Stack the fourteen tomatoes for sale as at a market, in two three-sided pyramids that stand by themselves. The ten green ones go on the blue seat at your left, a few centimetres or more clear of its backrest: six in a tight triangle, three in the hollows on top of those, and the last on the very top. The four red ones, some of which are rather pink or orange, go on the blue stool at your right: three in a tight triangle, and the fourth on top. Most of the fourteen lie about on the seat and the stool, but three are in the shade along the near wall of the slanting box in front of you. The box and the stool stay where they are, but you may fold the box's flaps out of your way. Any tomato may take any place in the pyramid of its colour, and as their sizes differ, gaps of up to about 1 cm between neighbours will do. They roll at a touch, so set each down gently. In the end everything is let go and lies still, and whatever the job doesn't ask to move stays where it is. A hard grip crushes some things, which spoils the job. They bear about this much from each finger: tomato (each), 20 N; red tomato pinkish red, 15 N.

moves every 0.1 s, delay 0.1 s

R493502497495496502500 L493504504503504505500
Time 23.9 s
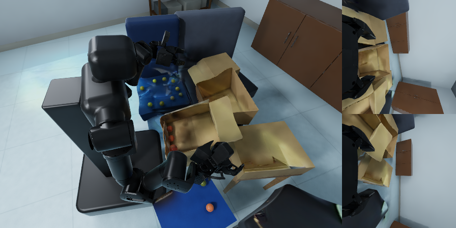C553 R576675333582530549552500414105e464700306 L531669489597524500500501400105e427701453

R486504493491492505500 L486508507507507511500
R477505486484487507500 L475515516512510519500
R470507482479483509500 L467520518514515524500
R468508479477482510500 L464521522516515526500
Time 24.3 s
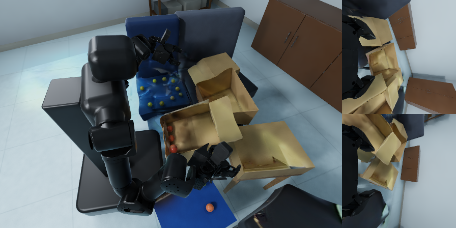C553 R568677330570544556565492424105e465694292 L524674492589544491484511402105e419694469

R467509480477481511500 L464522523516515526500
R467510480477481511500 L465521521516516526500
R468510479477482510500 L464521522516515526500
R467510479477482511500 L464521522516515526500
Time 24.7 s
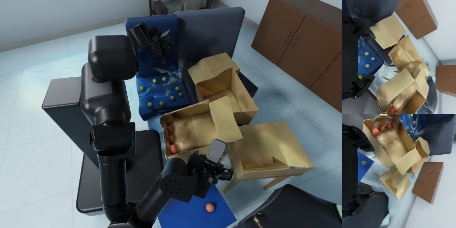C553 R554680323546571554585483450105e465676268 L509682500563576486455522413105e405673491

R467510479477481511500 L464521522516516526500
R467509479477481510500 L463521521516516526500
R467510479478482511500 L463521521515515526500
R466510481478481511500 L464520521515515526500
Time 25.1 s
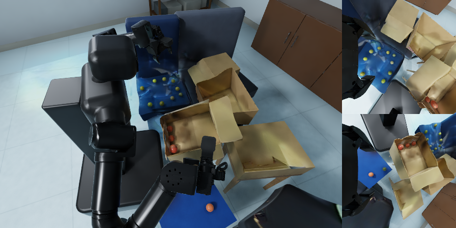C553 R541683315520591537597486481105e464656255 L493691509528596496428518433105e400653501

R467510481478481511500 L464519521516516526500e501468509
R473508485482485509500e502467492 L471515516512513521500e502476506
R480506489487488507500e502472494 L478512512509509515500
R489503494493494504500 L489506507505504507500
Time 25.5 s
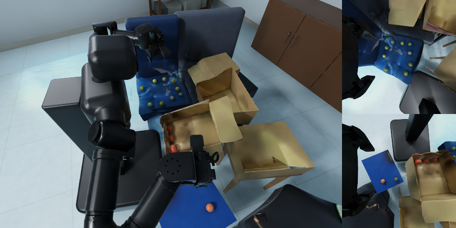C553 R529686308502599513600498507105e465644251 L480697516496599513413503451105e400642504

R496502498498499501500 L497502501
hold
hold
hold
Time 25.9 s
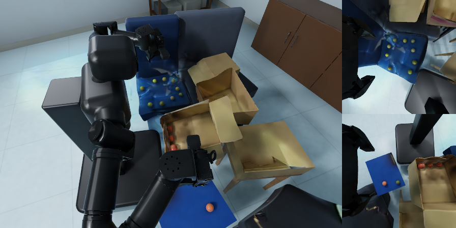C553 R527687307499600509599500510105e465640251 L479699517493598516412501453105e400641504

hold
R498506512499493499460 L502512508501502500460
R495513525499487499460 L504525515502503499460
R488523543499478500460 L503546522504504500460
R486530554499472500474 L505559528505505500480
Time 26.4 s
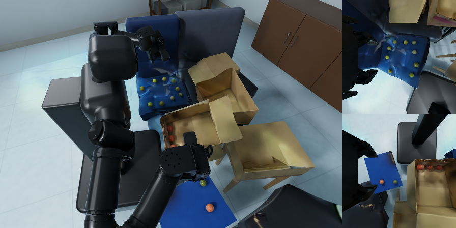C553 R527691314501600509597498522073e470638252 L481705522496598519410505456071e402640504

R484533558499469500488 L502565530505505500492
R484533557498469500495 L501564532506505500500
R483533555497469500500 L500564532506506501500
R484534554496469499500 L500563534506506501500
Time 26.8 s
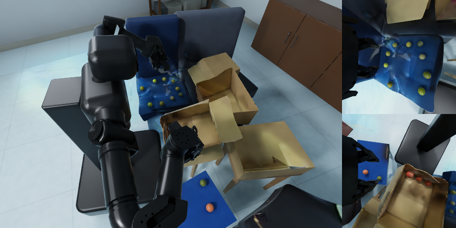C553 R522703339500600509579495561055e493624261 L486730534502596528407512465057e414634507

R484535555497469499500 L498564534506505501500
R483536556498469500500 L499564534506505501500
R484536556498470500500 L500550527505504500500
R485536557498470499500 L499538521504502500500
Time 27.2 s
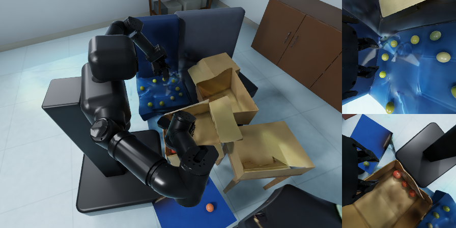C553 R516717362499600506546495589055e519617288 L488755547506593535405516474057e437633507

R486537557498470499500 L499519511
R486537557498471499500 L500505503
R489532543499478499500
R492526531499484499500
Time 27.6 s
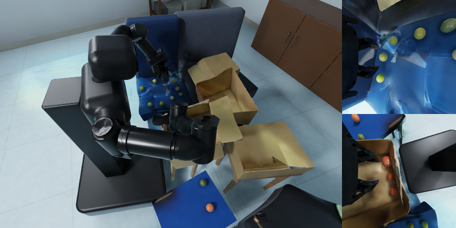C553 R511731385500600504506496600054e530623316 L488762551506592538404516475057e443639505

R496515514499493500500
R498506503
hold
hold
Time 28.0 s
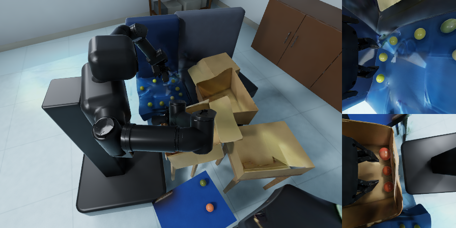C553 R510736390500600504496496600054e530627325 L488762551506593537405516475057e443640505

hold
R495512499 L500509505
R490524499 L501518509
R490533498 L500524511
R492535498 L500526512
R496529498 L499521511
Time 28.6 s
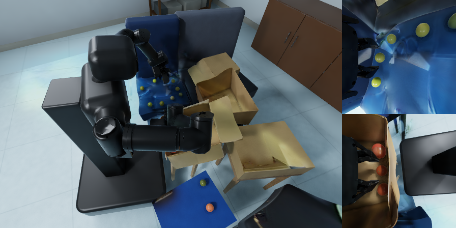C553 R507745391500600504496496600054e530633328 L489770554507593537405517475057e447646503

R498521499 L499514509
R500510500500499500482e498513496 L500506505501500500476
R500503500500499500482e499510493 L500502501500501500476
R500500500500501500487 L500500500500500500484
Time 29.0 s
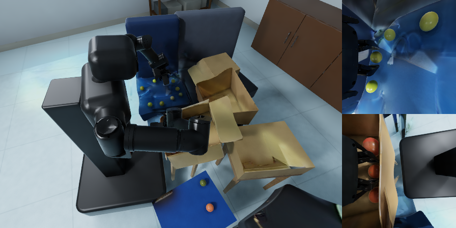C553 R506752390500600503495497600045e529639329 L488775557506593537405517475044e450652500

L500500501500500500495
R500485500 L498491493500500501495
R500471499 L497482484499500501495
R505452494501496500500 L495481460495499502505
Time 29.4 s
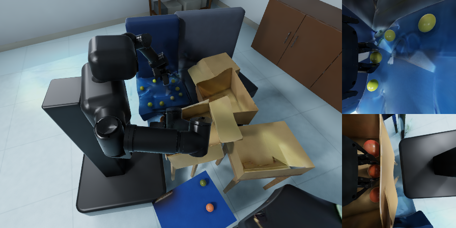C553 R506749390499600502495498600038e529637326 L488772555506593537404516475038e448649501

R510440486501493499500e502457467 L492485441493499504500
R518443472501491498500 L493490429491500504500
R522451461501490499500 L492492429490499504500
R527464448500491499500 L489496429491498504500
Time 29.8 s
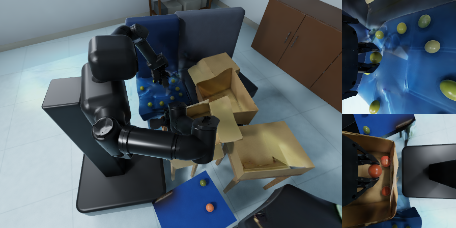C553 R509728381498600503483497599038e529623313 L486766532501596528404509472038e443639505

R530472443500491498500 L489498430491499504500
R530482439499491498500 L493502444493500503500
R531488438499491498500 L496505461495500502500
R532495437499492499500 L498504480
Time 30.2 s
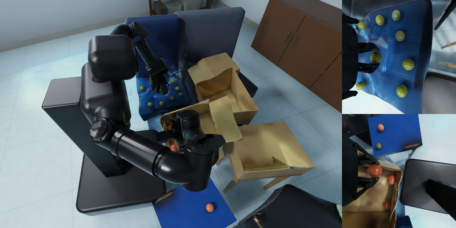C553 R519718358499600502467497594038e520612290 L482766508496598518405501469038e443638505

R531500437500492499500 L499501493
R531505438500492499500
R530509438499492499500
R530514439499492499500
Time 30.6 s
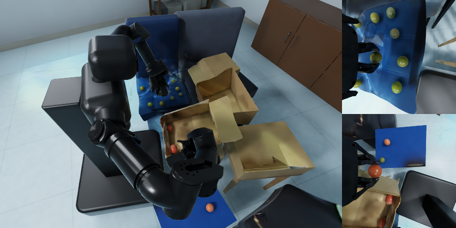C553 R531719332499600502453498588038e510612276 L481767505495599516405500470038e444639505

R528518439499492499500
R526524441499492499500
R524528443499492500500
R520536447499492501500
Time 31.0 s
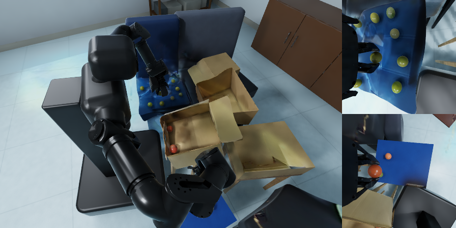C553 R543728308500600502441499580038e506616270 L481767504495599516405500470038e444639505

R519542449498491500500
R514552457498491500500
R510558465498491501500
R502551477498492502500
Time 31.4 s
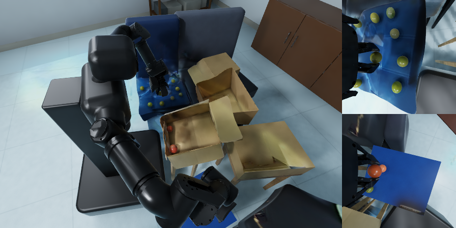C553 R552745291501600502430500572038e509622272 L481767504495599516405500470038e444639505

R497542487498495501500
R497523495
R497508498
hold
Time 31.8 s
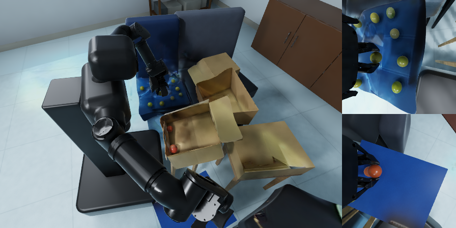C553 R551759285500600500426500567038e514629277 L481767504495599516405500470038e444639505

R502500502
R502500502
R502500502
R502500501
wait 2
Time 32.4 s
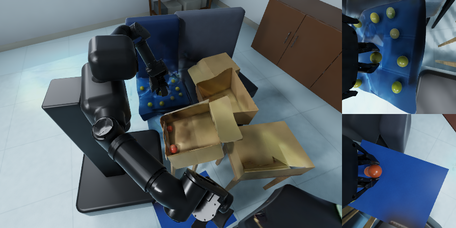C553 R552759286500600500426500567038e514630278 L481767504495599516405500470038e444639505

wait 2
R499507500 L500507501
R498514500 L499514502
R496518500 L498517504
R497518499 L498517504
R498513499 L499512503
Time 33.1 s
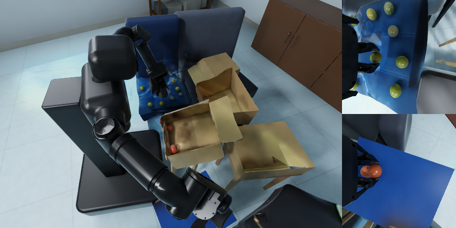C553 R552764286501600500426501567038e515633279 L482772505495599516405500470038e446642504

R498508499 L498508502
R499504500500500501515 L499503501500499500514
R499501501500500501515 L500501500500499500512
R499499501500500500511 L500499501500500500508
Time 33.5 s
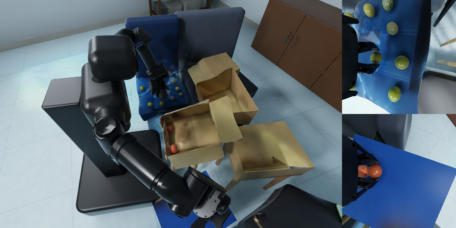C553 R552767286500600500426500567045e516635281 L481774505495599516405500469044e447644503

R499497500 L499498501
R499487500 L497488500
R499477500500499500500 L494480500
R500471518503494498506 L475479511498494499508
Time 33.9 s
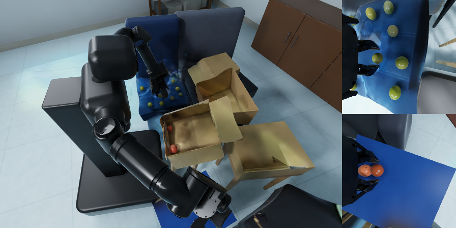C553 R551763287500600500425500566052e516633280 L482771505495599517405501470048e443642504

R501470536505490497506 L456481521495489498508
R501477552507487497500 L440486529494486499505
R501484557507486496500 L441488529493486498500
R500492560506486496500 L440491531493485497500
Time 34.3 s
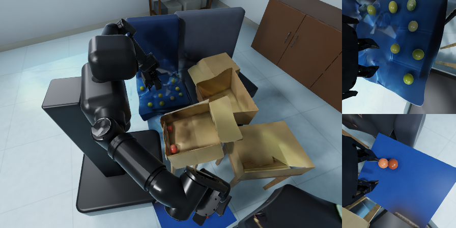C553 R552754301504600507416500554057e515626279 L464763515497599509410501456055e420637507

R501497561506486497500 L440494531494485497500
R500504547505489498500 L453501525496488498500
R498509531503493499500 L469504521497492497500
R497508512501497500500 L486502511498497498500
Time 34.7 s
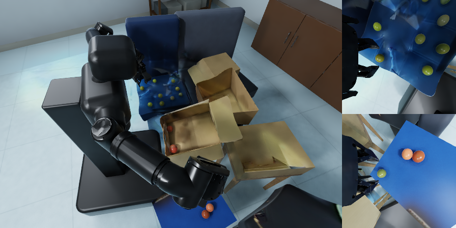C553 R553753323507599515408500539057e519625285 L443762525499600501420500440055e394640502

R499503504 L492501506
hold
hold
hold
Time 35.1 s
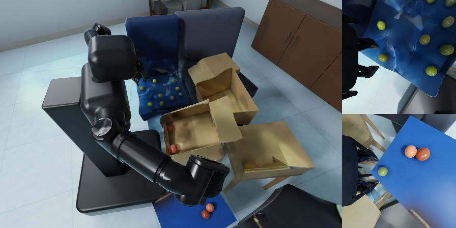C553 R552755325507598516407500537057e520627287 L440763527500600500421500439055e393640501

hold
R500509501 L499509500500507500500
R500518503 L499518500500514500500
R499524504 L496525499500512502500
R499526504 L493528500500508502500
R499522503 L492522501501504502500
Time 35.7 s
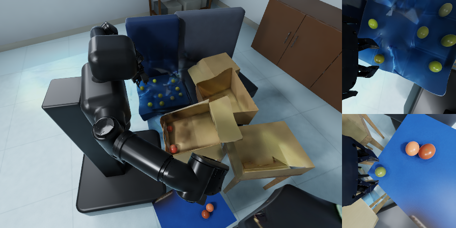C553 R553761326507598516407500537057e522631290 L443770527502600500413502451055e403639505

R499516501 L487516502501501503500
R499508500500500500475 L489509499500500502476
R499502500500500500475 L494503500500501502476
R499500501500500500482 L498500500500500501484
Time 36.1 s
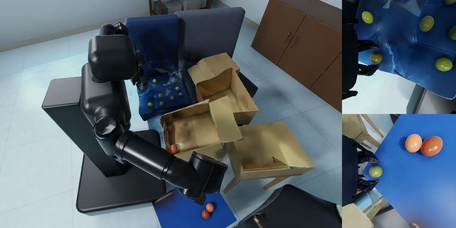C553 R553767327507598516407500537044e523635293 L441775527500600500412501453042e416638508

R499500501500500501495
R498485498 L501491500
R498470495 L502483499
R498449493500502500500 L523482491500498499506
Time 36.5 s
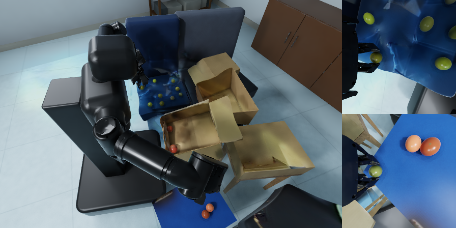C553 R552763327506599516407500537036e522632291 L440772528499600501411499454037e413638507

R496435493500504500507 L543484484499497498500
R492429505500510500500 L557485481499498498500
R488430515499514501500 L558489481
R481437531500515502500 L557494479500499500500
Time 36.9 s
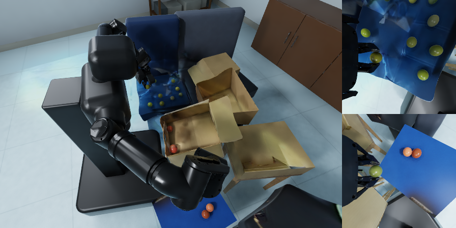C553 R548739325505599513412499548036e517617283 L457766522500600500414500449037e416636508

R479444541500515501500 L554498480500498500500
R472455549500514502500 L541503486
R470464553499514502500 L528507491501499500500
R468476558499514502500 L511506497
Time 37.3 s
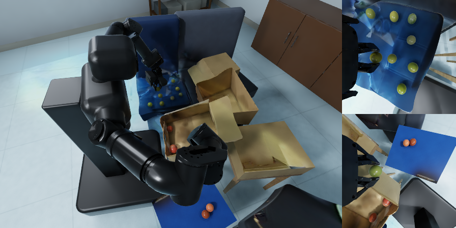C553 R537719342505599510427497568036e516607285 L477766515500600500415500448037e434635507

R467484560499514502500 L504502500
R463497560499514503500
R463506560499513504500
R463520557499513504500
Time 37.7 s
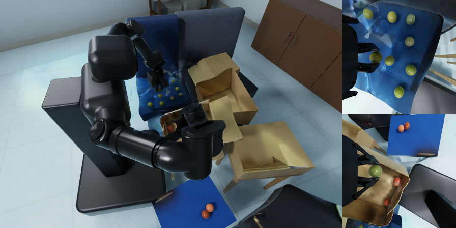C553 R524714366504600507445497583036e522605300 L479767514500600500415500447037e438636507

R466530555499514503500
R469546543498515505500
R476557535498515505500
R485552519498512504500
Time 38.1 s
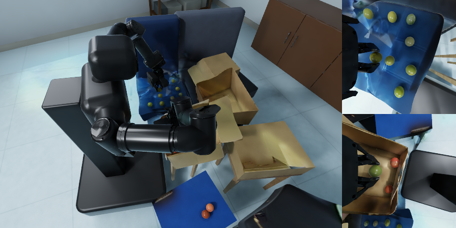C553 R514727387502600504465496594036e529616320 L479767514500600500415500447037e438636507

R489543508499508503500
R496523502500504501500
R497509499
hold
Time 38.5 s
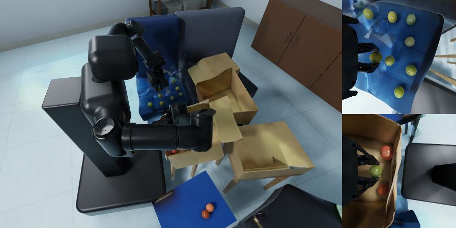C553 R510741391499600503474497597036e530628328 L479767514500600500415500447037e438636507

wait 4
R494510499 L500507500
R488519498 L500514501
R487523497 L499517500
R492523498 L499516500
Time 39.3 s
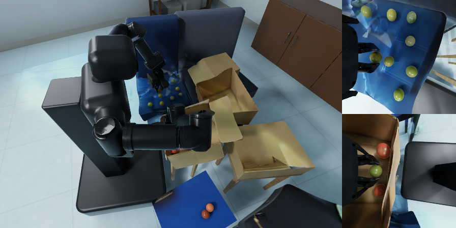C553 R508746391500600504474496597036e530632329 L479771515500600501415500447037e440638506

R498516499e498520497 L500512500
R499510499e498517494 L500508500
R498504501500501501514 L500503500499500500514
R499501501500501501512 L500500499499500500512
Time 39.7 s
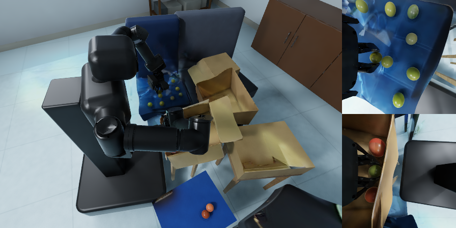C553 R507752390499600503474497597038e529638329 L479775515500600501415500447038e443641505

R500498500500500500508 L500498499500500500508
R500496500 L500497499
R500485501501501501500e501498488 L501486501501503500500
R502475502e502492482 L500475503502505500500
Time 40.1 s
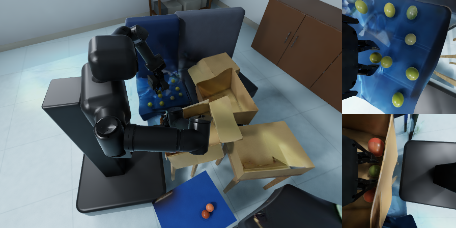C553 R506751390499600503474497597047e529638328 L479773515500600501415500448047e442640505

R502465520511505502508 L510474512508516500500
R503459537520508504508 L519478521513527500500
R504473535517507503506 L525485527514530500506
R503489528511505502500 L524491530515530501506
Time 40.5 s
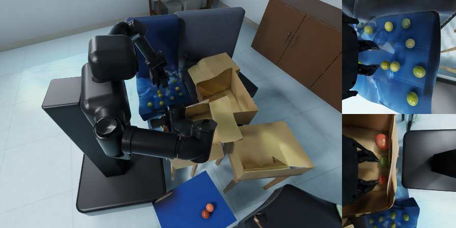C553 R507738399496598520482479596053e530635321 L486764522503599515404507475048e442634506

R499498514505503501500 L524496533516530501505
R500499504 L525499532515530501500
R499499501 L523503533515530501500
R499499501 L522505534516530501500
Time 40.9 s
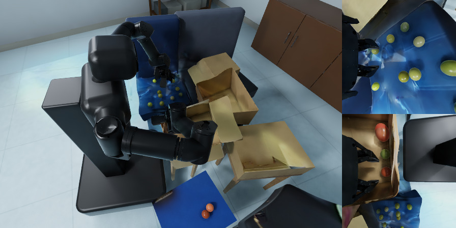C553 R508737404496596527486473595055e530637320 L499762535515593533403508522054e451634503

R499499501 L517508530514524502500
R499499501 L513511525511518502500
L504508514505510502500
L496503506501502502500
